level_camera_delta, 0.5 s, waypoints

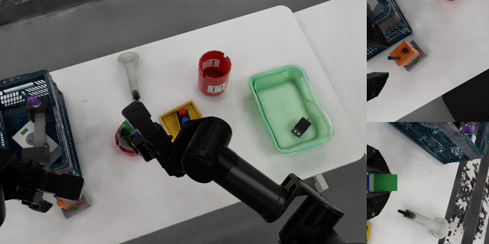R -139 1018 376, -46 71 53, 75 0 66, 26. L -326 968 186, 0 100 0, -20 0 -98, 38. Camera 1166, 0 93 36, 100 0 0

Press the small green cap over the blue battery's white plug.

R500506498500500501474 L500500500500499500501
